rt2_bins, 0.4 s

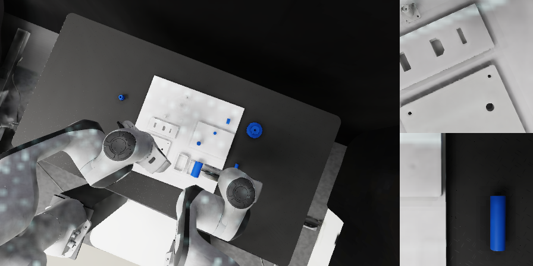R 371 -266 90, 0 -2 -100, -1 -100 2, 8. L 379 29 117, -1 -2 -100, -42 -91 2, 37. Camera 448 -132 910, 4 2 -100, 35 -94 0

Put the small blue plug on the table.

0 105 94 114 128 129 128 255 143 84 131 127 128 106 125
